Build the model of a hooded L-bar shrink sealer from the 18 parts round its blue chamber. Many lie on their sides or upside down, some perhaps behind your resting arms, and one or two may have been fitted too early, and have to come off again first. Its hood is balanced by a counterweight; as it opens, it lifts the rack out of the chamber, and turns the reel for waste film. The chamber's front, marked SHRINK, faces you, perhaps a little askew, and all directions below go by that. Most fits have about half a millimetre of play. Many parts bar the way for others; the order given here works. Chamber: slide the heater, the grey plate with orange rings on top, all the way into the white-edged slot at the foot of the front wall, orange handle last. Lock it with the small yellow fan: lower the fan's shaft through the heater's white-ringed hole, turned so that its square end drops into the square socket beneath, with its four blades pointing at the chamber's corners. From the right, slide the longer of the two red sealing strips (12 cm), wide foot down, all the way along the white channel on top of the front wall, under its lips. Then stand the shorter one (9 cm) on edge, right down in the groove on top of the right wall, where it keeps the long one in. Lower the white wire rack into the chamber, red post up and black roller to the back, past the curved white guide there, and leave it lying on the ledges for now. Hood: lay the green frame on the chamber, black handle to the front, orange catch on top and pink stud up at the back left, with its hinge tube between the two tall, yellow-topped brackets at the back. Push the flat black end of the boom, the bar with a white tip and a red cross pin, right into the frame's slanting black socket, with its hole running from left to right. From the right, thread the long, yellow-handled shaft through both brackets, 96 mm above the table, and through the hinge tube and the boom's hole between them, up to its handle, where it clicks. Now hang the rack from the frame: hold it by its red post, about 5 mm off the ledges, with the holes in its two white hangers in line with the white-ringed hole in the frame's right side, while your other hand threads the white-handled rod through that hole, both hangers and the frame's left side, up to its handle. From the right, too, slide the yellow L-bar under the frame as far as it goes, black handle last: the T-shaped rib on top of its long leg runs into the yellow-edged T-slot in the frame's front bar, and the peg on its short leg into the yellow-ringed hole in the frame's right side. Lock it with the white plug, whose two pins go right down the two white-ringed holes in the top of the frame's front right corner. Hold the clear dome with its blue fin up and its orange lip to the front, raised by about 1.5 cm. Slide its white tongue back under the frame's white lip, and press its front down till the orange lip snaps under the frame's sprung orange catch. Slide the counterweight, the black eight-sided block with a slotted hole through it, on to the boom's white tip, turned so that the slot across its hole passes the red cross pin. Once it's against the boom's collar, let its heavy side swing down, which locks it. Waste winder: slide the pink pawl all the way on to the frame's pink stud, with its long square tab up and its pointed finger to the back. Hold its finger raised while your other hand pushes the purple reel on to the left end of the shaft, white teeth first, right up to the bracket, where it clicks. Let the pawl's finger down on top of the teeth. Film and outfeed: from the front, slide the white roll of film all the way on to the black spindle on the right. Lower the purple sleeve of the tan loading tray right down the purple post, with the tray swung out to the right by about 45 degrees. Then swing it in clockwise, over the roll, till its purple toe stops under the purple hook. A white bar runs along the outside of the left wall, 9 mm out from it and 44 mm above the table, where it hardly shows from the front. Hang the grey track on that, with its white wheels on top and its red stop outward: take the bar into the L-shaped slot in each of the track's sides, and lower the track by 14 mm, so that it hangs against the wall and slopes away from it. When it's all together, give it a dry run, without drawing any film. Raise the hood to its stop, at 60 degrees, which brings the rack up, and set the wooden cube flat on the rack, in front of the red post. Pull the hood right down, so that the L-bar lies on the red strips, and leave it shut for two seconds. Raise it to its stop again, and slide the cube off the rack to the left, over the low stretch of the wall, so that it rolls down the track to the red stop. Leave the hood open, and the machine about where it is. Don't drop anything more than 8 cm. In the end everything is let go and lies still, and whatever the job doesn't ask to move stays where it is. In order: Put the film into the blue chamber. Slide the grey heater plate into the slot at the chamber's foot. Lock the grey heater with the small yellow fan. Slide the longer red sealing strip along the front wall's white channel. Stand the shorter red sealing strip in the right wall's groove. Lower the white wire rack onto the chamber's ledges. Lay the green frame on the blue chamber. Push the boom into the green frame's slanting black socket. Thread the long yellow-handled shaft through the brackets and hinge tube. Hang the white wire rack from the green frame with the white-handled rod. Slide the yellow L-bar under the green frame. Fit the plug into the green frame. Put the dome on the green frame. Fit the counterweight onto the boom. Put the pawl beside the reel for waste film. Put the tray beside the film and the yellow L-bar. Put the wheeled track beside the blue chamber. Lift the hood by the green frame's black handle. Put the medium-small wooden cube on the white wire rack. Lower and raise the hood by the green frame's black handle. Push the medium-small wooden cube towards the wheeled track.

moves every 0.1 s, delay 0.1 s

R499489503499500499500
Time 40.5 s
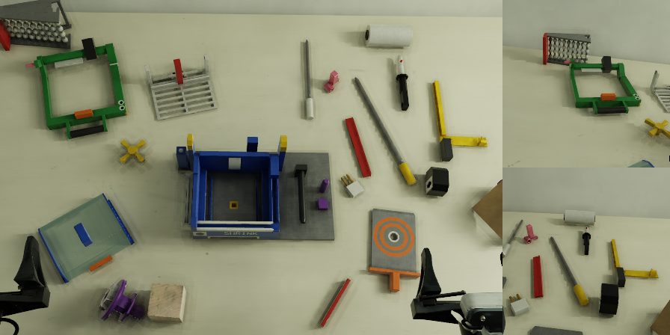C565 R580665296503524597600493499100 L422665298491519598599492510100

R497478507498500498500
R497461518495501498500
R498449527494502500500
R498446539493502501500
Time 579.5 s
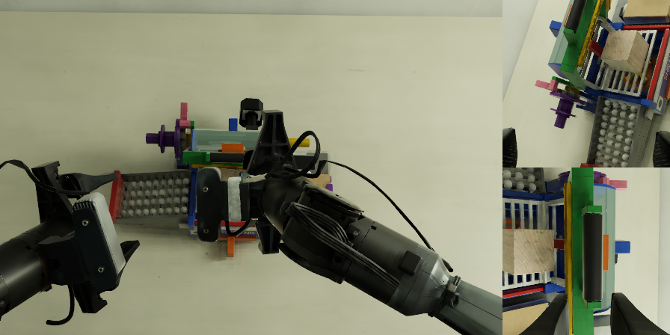C565 R507648320478575562501437577026 L468643302547559565534556424082

R497496500 L488499493492485479505
R499497500 L488499493493485479500
R500498499 L489499494494485478505
L489498494495485477500
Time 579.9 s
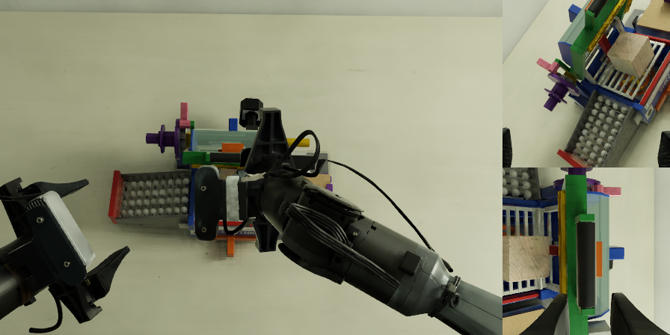C565 R506647320477575563501436577026 L462644300547555569558540429088

L490498495496486477505
L491498496498487478500
L496496498499491483500
L496495499500492484500
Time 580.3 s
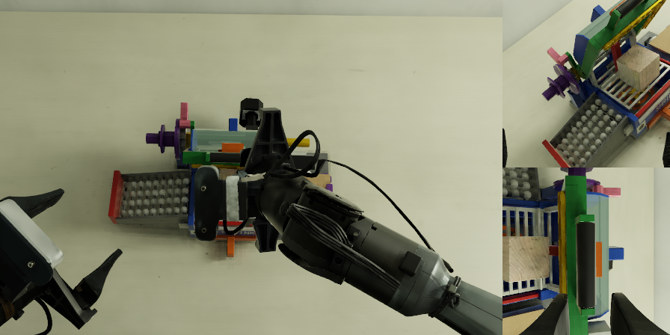C565 R506647320477574563501436577026 L458645299547547575575522438092

L495495499501492483500
L495495499501493484500
L495495499502493483507
L495494499503493482507
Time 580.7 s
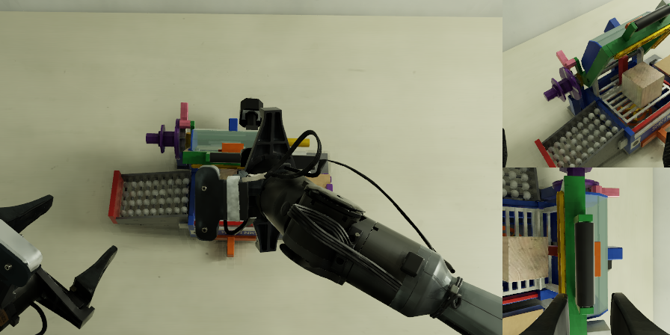C565 R506647320477574563501436577026 L456645299547539579584509446097

L496494500503494484500
L498494500502497490500
L499493500502499495500
L500494500502500498500
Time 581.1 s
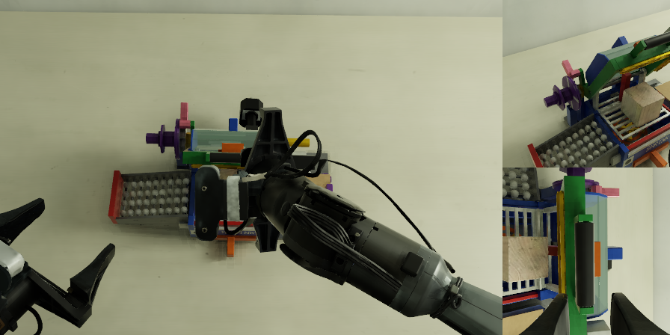C565 R506647320477574563501436577026 L455645299547534582587501450099

L501495499
L502496499
L502497499
L501497499
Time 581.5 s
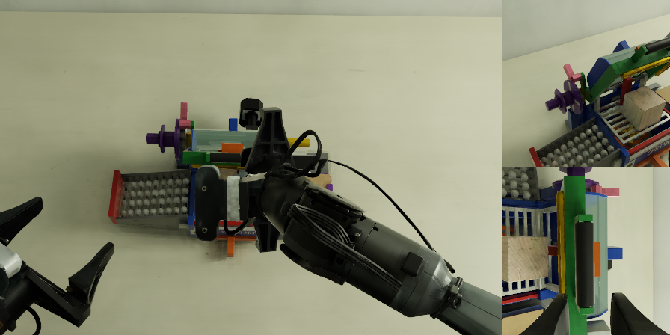C565 R506647320477574563501436577026 L455644299547533582587501450099

L501497500
L501498500
hold
hold
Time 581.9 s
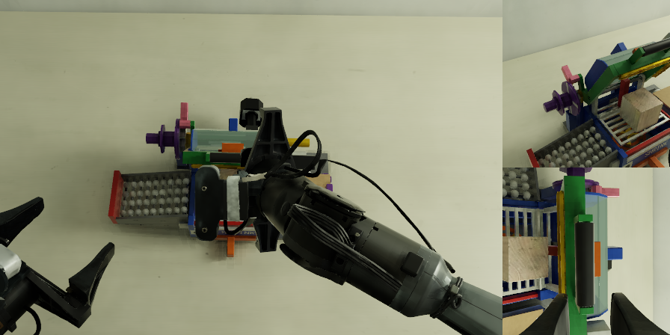C565 R506647320477574563501436577026 L455644299547532582586501450099

hold
R498507506
R496512511
R496516513500501499500
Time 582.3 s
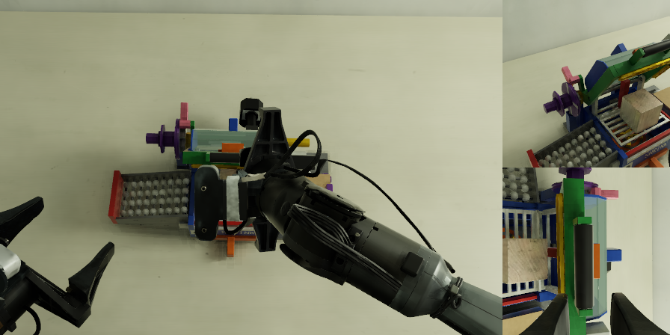C565 R505646321475573563502435576026 L455644299547532582587501450099

R497519514
R499519513499502498500
R500516512
R500515511
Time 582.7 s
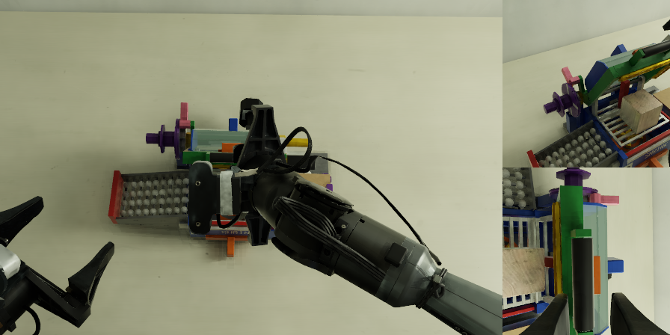C565 R503650324475573563502435576026 L455643299547532582587501450099

R500513509
R501513509
R501514509
R501513509
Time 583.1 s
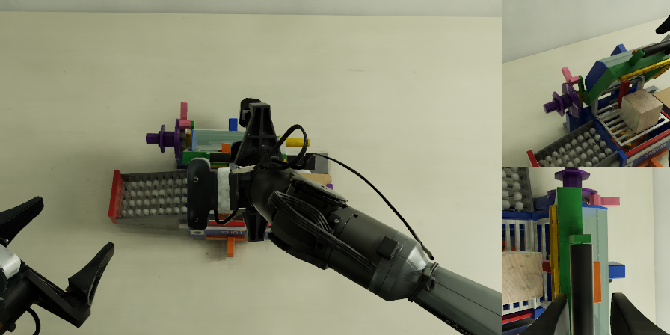C565 R503652325475573563503435576026 L455643299547532582587501450099

R502511507
R503509506
R503508505
R503508504
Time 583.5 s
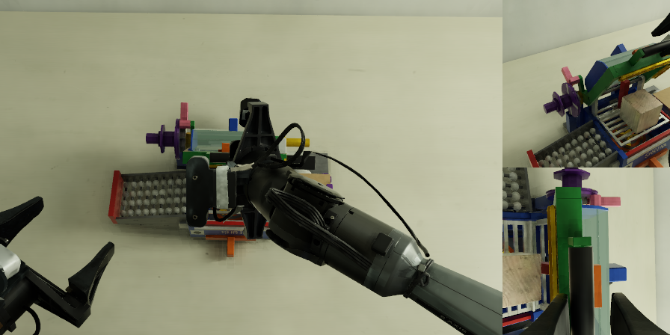C565 R502653326475573563503435576026 L455644299547532582587501450099

R503508504
R503508504499501497492
R503507503500501498492
R502505502
R501502501
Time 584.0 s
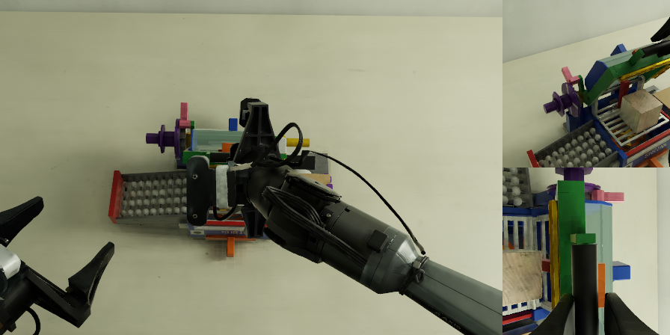C565 R503655327477574563502435576018 L455644299547532582587501450099

hold
hold
R499499500500500500493
R500499500500500500493
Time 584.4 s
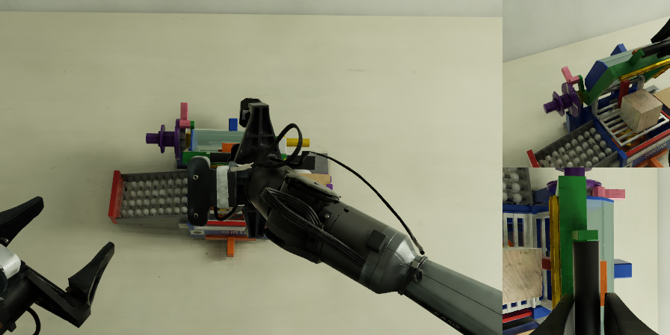C565 R503655327477574563502435576015 L455644299547532582587501450099

hold
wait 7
R499503495499499500500
R498507489498499500500
R498517479495499500500
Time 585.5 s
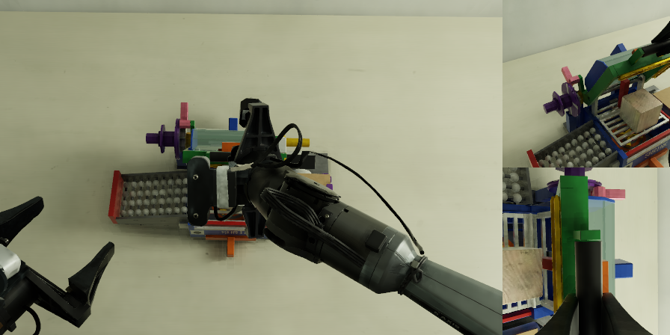C565 R503656326477574563502436577014 L455644299547532582587501450099

R499527471492500500500
R499535467491500500500
R500540467491500500500
R500532476493499500500
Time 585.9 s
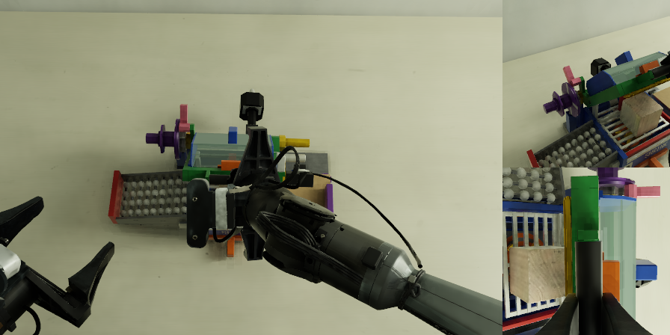C565 R503665317477579556502442582014 L455644299547532582587501450099

R499533480493499500500
R499535482493499500500
R499531485494499500500
R499535487493500500500
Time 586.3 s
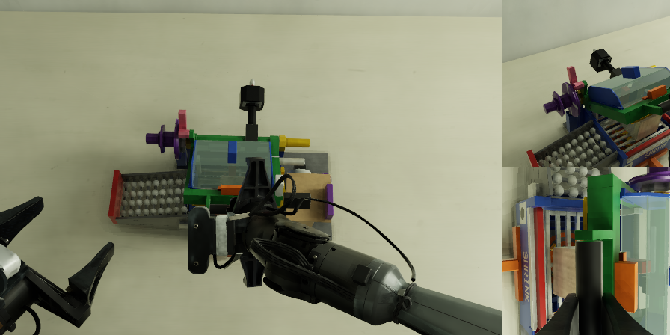C565 R503674312477583551502448585014 L455644299547532582586501450099

R500536489493500500500
R500529492495500500500
R500527495495500500500
R500524497496500500500
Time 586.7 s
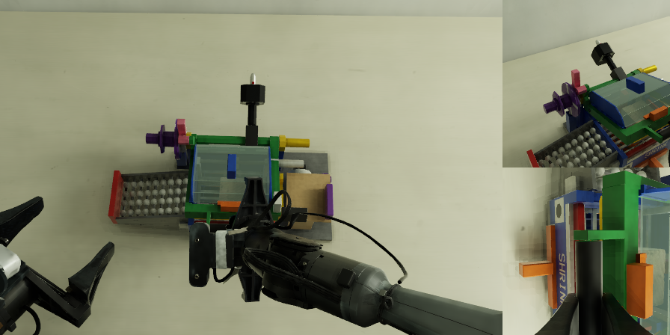C565 R503683310477585547502452588014 L455644299547532582586501450099

R500522498496500500500
R500519499497500501500
R501516500
R500513500
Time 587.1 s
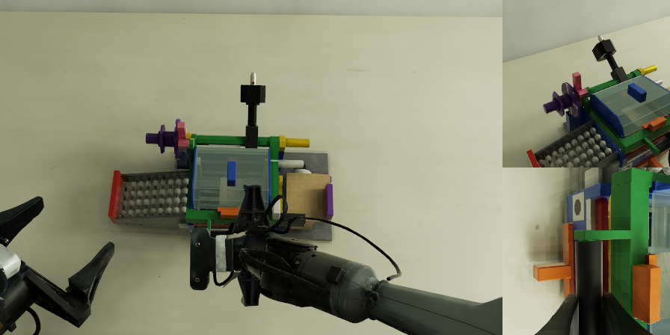C565 R503689309478587543502456590014 L455644299547532582587501450099

R500511500498500501500
R500510501
R500510501
R500510501
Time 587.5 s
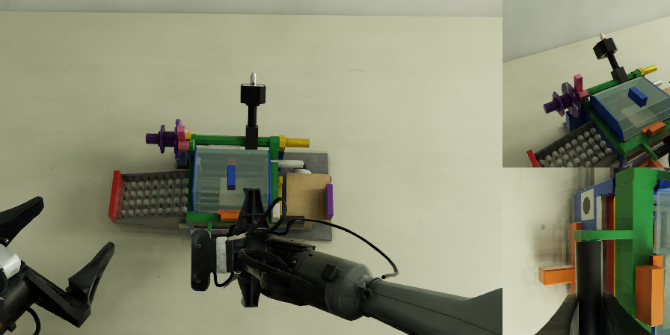C565 R503692309477588542502457590014 L455644299547532582586501450099

R500507501
R501505501
R501505501
R501505501
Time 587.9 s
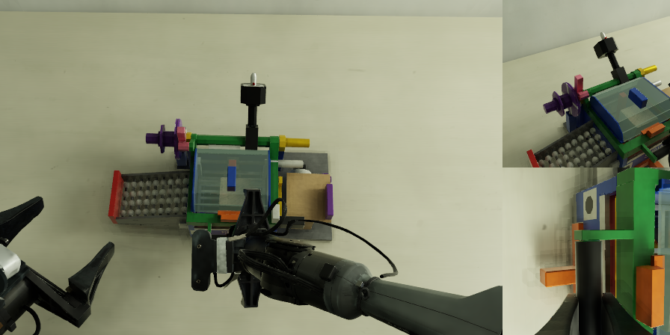C565 R503693310477588542502457590014 L455644299547532582586501450099

R501505501
R501505501
R501505501
R501505501
R500505501
R501505501
R501505501
R500505501
R501505501
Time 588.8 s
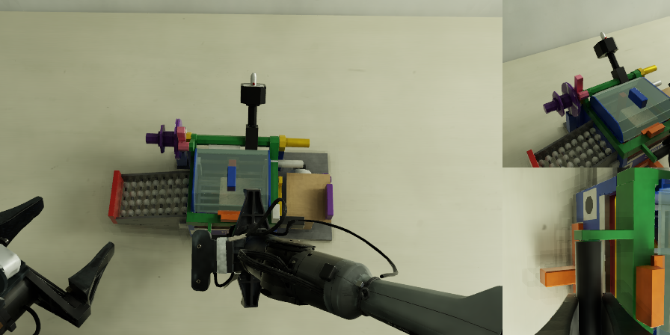C565 R503693310477588542502457590014 L455644299547532582586501450099

R501505501
R501505501
R501505501
R501505501
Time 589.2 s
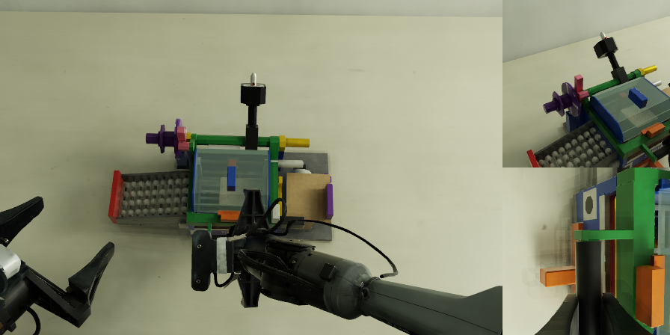C565 R503693310477588542502457590014 L455644299547532582586501450099

R501505501
R501505501
R501505501
R501505501
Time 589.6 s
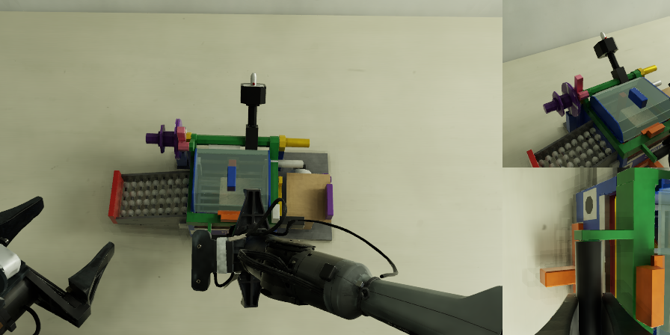C565 R503693310477588542502457590014 L455644299547532582586501450099

R501505501
R501505501
R501505501
R501505501
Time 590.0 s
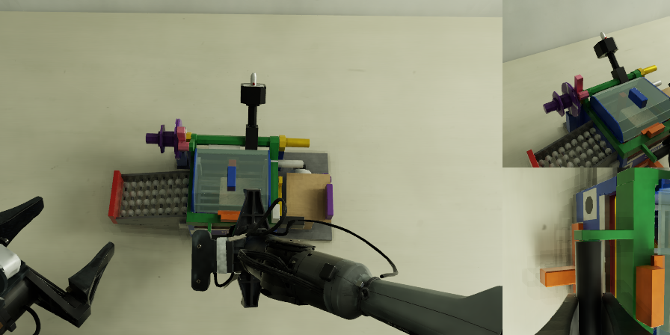C565 R503693310477588542502457590014 L455644299547532582586501450099

R501505501
R501505501
R500505501
R500505501
